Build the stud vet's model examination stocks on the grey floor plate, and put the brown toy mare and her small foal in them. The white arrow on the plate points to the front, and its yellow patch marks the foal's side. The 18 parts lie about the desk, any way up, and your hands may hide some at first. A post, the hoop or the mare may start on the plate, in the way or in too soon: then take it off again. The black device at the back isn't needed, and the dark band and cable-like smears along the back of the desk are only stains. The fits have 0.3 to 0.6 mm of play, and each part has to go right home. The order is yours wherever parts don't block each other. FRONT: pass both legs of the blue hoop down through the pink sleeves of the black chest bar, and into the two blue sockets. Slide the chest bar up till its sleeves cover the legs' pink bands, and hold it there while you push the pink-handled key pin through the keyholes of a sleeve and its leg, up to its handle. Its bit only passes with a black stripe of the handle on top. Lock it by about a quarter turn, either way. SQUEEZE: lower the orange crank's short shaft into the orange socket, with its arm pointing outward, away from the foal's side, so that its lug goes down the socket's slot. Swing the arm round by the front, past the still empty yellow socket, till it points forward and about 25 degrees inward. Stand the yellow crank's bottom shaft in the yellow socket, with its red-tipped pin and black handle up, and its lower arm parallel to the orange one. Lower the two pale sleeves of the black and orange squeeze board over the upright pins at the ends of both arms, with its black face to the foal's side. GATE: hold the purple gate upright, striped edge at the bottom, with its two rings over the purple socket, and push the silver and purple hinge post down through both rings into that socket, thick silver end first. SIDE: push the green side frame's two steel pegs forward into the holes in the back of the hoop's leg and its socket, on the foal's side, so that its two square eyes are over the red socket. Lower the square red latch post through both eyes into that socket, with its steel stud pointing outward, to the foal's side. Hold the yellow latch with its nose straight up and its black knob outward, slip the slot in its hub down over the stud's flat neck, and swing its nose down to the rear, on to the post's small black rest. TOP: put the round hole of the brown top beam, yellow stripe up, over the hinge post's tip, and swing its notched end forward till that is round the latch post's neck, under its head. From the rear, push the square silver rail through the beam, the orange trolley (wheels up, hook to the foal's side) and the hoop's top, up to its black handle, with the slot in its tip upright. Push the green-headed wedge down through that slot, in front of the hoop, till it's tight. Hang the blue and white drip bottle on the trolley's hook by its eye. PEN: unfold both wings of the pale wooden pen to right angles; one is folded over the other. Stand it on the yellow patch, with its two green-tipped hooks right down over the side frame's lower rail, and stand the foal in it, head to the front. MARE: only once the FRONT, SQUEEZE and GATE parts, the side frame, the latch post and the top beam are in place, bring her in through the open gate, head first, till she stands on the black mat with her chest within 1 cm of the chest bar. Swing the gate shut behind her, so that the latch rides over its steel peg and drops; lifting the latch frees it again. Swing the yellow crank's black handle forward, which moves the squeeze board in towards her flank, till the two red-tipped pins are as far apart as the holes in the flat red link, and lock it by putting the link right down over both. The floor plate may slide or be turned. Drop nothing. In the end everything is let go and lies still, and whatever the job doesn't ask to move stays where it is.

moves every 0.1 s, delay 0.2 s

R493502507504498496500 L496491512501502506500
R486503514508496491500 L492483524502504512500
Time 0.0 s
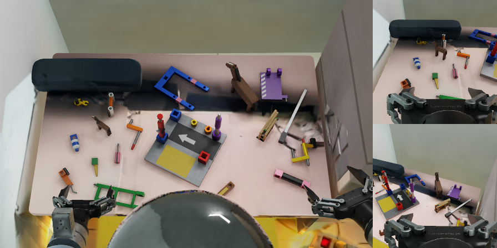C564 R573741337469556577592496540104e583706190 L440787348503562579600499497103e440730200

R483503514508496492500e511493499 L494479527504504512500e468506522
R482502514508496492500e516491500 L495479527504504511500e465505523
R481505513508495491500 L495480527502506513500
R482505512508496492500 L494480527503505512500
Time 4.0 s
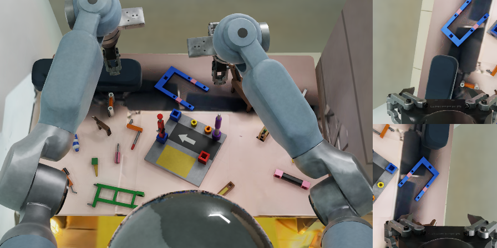C564 R517757422491589545490455589104e572715317 L455758424495595530516530406103e433701316

R494501512496499496500e494477522 Le488491503
R498502510496499496500e498477519 L495499501
R502501510497500496500 L498499501
R500502508497500498500
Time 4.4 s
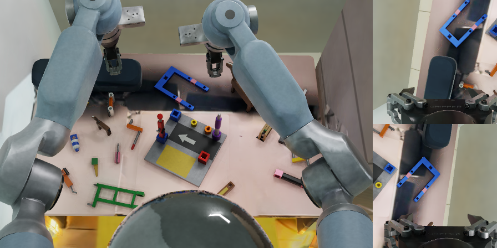C564 R515758426495592539486461591104e568709323 L454759424496596529516529406103e432699317

R498502505497499498500
R499502505498499498500e500484511 Le492492503
R498501506498500498500e501482512 Le490490503
R503500507498500497500 L495499501
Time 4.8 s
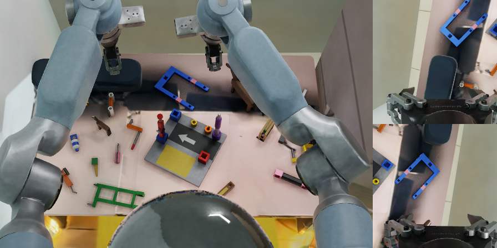C564 R513759428497594535484465592104e565703328 L455759424497596529516529406103e431698317

R502500504
hold
hold
hold
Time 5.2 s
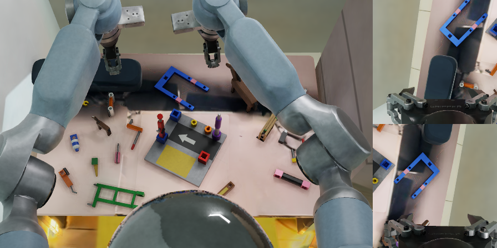C564 R514759430499594534484466593104e565699330 L454759424495596529516529406103e427695318

Le491489504
Le482477507
L495499501e480470508
L495499501e483468508
L495499501500501503500e487466508
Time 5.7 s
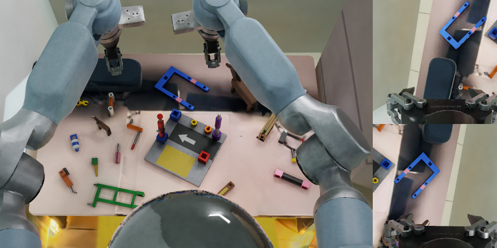C564 R514759430499594534483467593104e565699330 L455759424497596529517529406103e423689319

L495498502e491465508
L494498502e493464508
L492499502e496464507
L492499502e499464507
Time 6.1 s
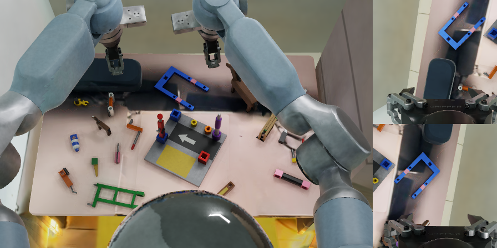C564 R514759430499594534483467593104e565699330 L456759424497596528517528405103e419676322

L493499502e503464506
L494499502e507464506
L496498502e512465506
L495498502e515466505
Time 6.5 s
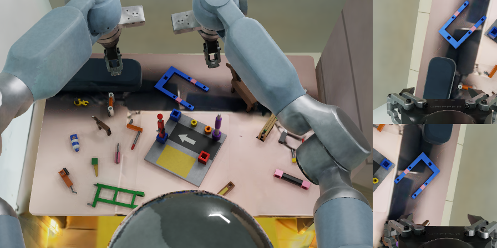C564 R514759430499594534483467593104e565699330 L455759424497596528517528406103e420661325

L495498502e518468504
L494499502e521470504
L495499502e521475503
L495498502
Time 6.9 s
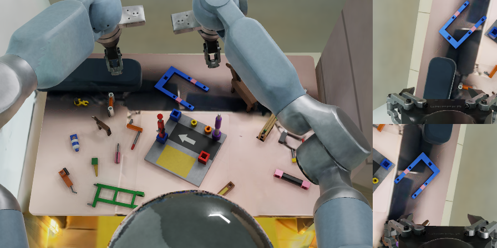C564 R514759430499594534483467593104e565699330 L455759424497596528517528406103e425649327

L496498501
hold
hold
hold
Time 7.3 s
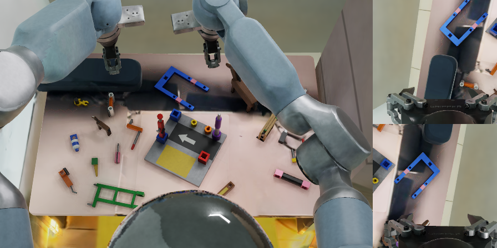C564 R514759430499594534483467593104e566698331 L454758424495596529516529406103e429645328

Re510490504
Re519479508
R507498502e521472510
R507498502e519470510
R505499503e516468510
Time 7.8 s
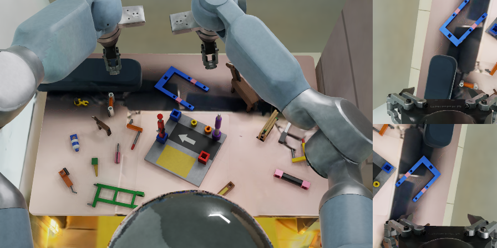C564 R513759429498594533484467593104e569692333 L454759424495596529516529406103e429645328

R505498503e512466509
R508498503e510466508
R508499503e508465508
R507499503e504464507
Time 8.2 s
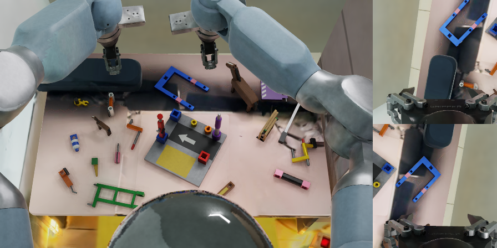C564 R512759429497594533484467593104e574677338 L454759424495596529516529406103e429645328

R507498503e501464507
R508498503e498464506
R507499503e494464505
R505499502e490465505
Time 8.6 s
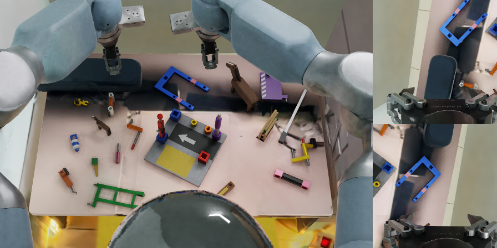C564 R513759429498594533484467593104e574664340 L454759424495596529516529406103e429645328

R505498503e487466504
R505498503e484467503
R505498502e482469502
R506499502e480471501
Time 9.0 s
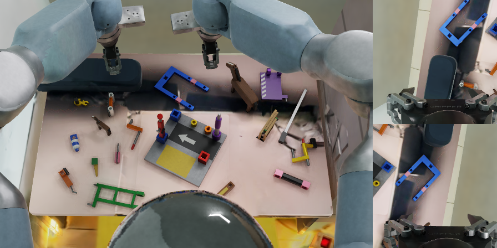C564 R513759429498594533484467593104e569651342 L454759424495596529516529406103e429645328

R505499502e482478500
R504499502
R503499501
hold
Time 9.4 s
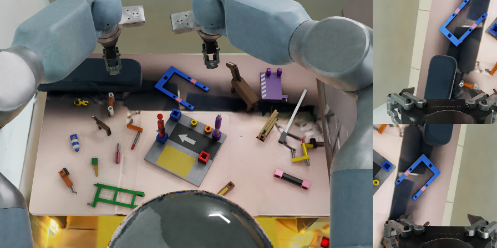C564 R514759430499594534483467593104e562642342 L454759424495596529516529406103e429645328

hold
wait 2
R500497485498505502460
R499492471496509504460
R495489465495510505460
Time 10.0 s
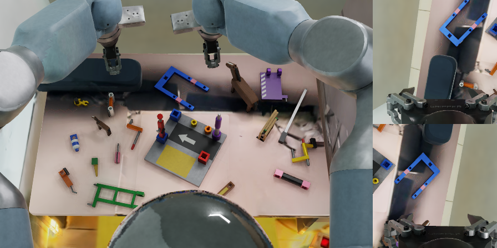C564 R515758428500594533487467594095e564641341 L454759424495596529516529406103e429645328

R494490463494510505460
R495491462493510504465
R497491466494510504478e507480493
R498492467494511503491e496471493
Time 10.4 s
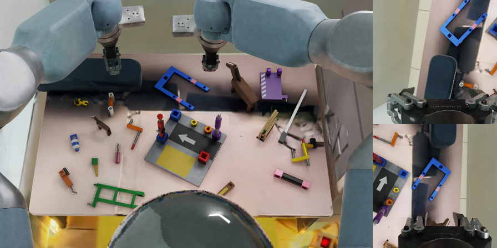C564 R515755413499597524504476597037e570635339 L454759424495596529516529406103e429645328

R505494466493511500500
R504496470494509499500
R506497470494510499500e476468493
R508498467492512498500
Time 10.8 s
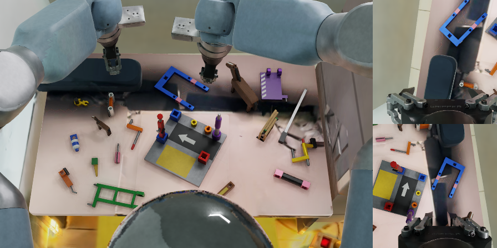C564 R515752400499599515521486597028e568625337 L454759424495596529516529406103e429645328

R509498476494509497500
R504501476495509500500e483483494
R502503468494512502500e486483493
R504503475495509500500
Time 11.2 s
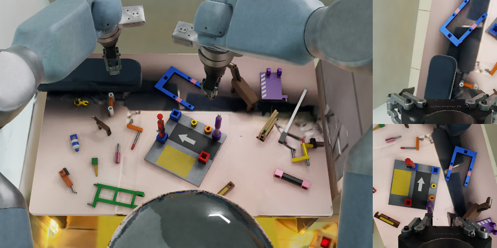C564 R516752388501600505537495593028e562616334 L454759424495596529516529406103e429645328

R492508483500506506500
R479513486505506514500
R475515487506503517500e521502498
R473516491508500517500e518508500
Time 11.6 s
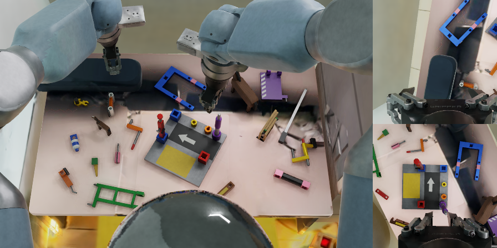C564 R513754381491599506548499588028e563614332 L454759424495596529516529406103e429645328

R476515496509499515500
R475516496509500516500
R483510496505500510500
R487509494503499508500e517518503
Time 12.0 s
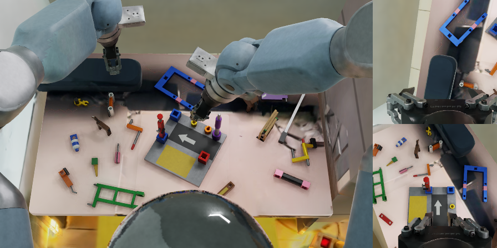C564 R502760381467592519548499588028e572618333 L454759424495596529516529406103e429645328

R482507501506499510500e517521503
R484510498505500511500
R490506497503500506500
R492505499502500505500
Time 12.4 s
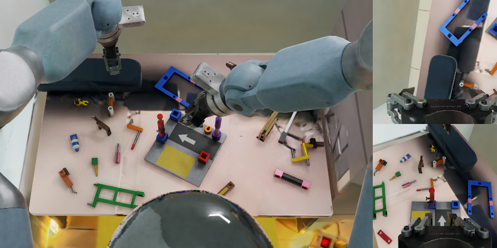C564 R496763380455586524547500588028e577625335 L454759424495596529516529406103e429645328

R489504500503499506500
R492506499503500505500
R493504500503500504500
R493503499502500504500
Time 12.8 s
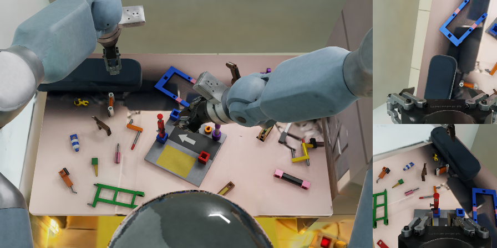C564 R493765380449581528547499588028e579630336 L454759424495596529516529406103e429645328

R494503500502500504500
R494503500502500504500
R494503500502500504500
R496501500
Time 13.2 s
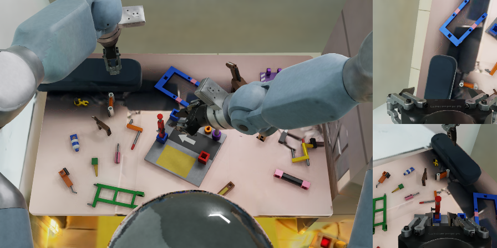C564 R491766379445578530547500588028e580632336 L454759424495596529516529406103e429645328

hold
hold
hold
hold
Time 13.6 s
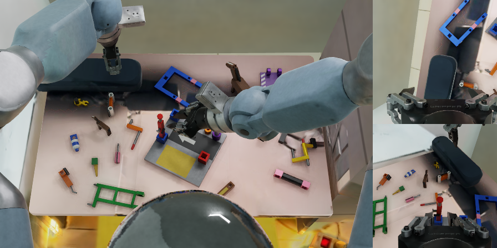C564 R490766379443577530547500588028e580634337 L454759424495596529516529406103e429645328

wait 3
R495507503
R490512506
R490512505
R492510505
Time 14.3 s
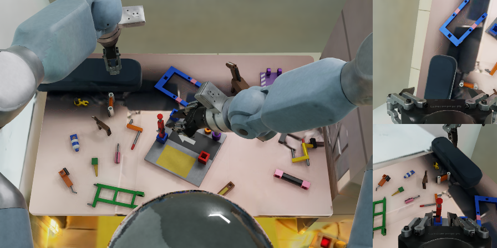C564 R488769380443576531547500588028e579636337 L454759424495596529516529406103e429645328

R493509504
R494508503
R495506503
R497503501
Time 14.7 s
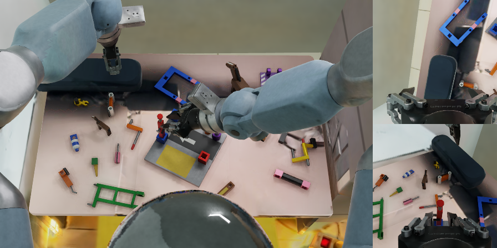C564 R486772382443576531547500588028e576639339 L454759424495596529516529406103e429645328

R496503501
R495504501
R495505501
R497503501
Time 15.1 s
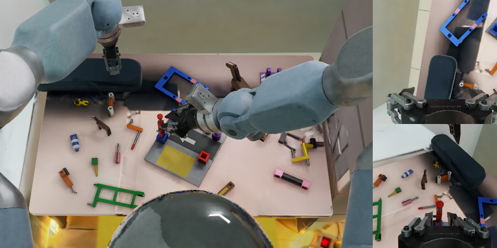C564 R485774383443576531547500588028e575641340 L454759424495596529516529406103e429645328

R498502501
R497502500
R497501499499500499472
R498500499499500499472
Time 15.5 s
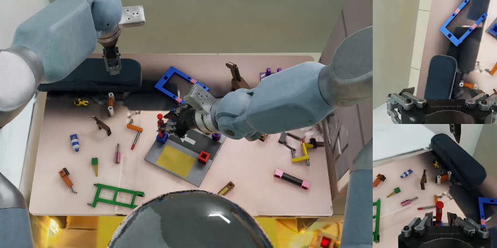C564 R484775383443576531547499588028e574642340 L454759424495596529516529406103e429645328

R498499501500500500483e504503499
R498499501500500501489e504503499
R498499501500500501489
R498498501500500500489
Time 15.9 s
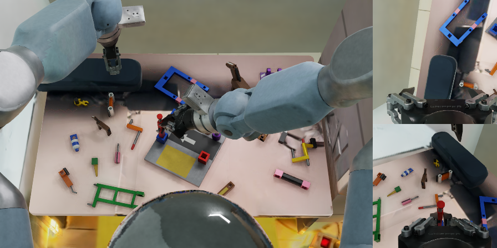C564 R484775383444577530547500588012e574643340 L454759424495596529516529406103e429645328

R498498501
R498499501
R498499500
R498499500
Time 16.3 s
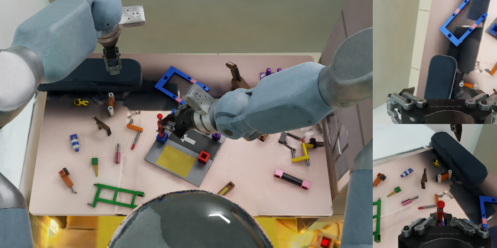C564 R484775383444577530548500588012e575642340 L454759424495596529516529406103e429645328

R498499501
R498498501
R498498500
R498499500
R498499501
R498499501
R498498500
R498498500
R498499501
R498499501
R498499500
R498499500
R498498501
R498498501
R498499500
R498499500
R498499501
R498499501
R498498500
R498498500
R498499501
R498492501
R498485500
R498480500
R498480500
R498477498502495499490
R498474496504490497490
